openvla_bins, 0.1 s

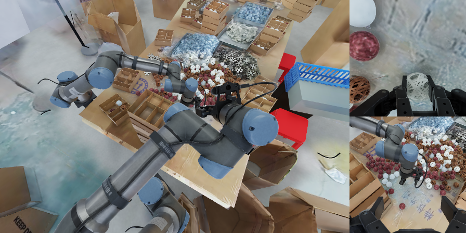R 145 -43 632, -14 -23 96, 98 -18 10, 87. L 55 -36 1151, -14 49 86, -14 85 -51, 32. Camera 987, 0 -51 -86

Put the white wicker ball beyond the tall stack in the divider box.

128 128 128 128 128 128 255 129 126 124 128 128 128 0
